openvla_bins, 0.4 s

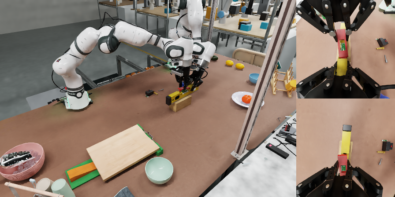R 243 -76 1381, 1 84 54, -71 -37 60, 32. L 310 -73 1454, -42 90 16, -62 -41 67, 33. Camera 857, -1 -84 -55

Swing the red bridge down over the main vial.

131 132 125 128 129 127 1 128 129 128 128 128 128 0
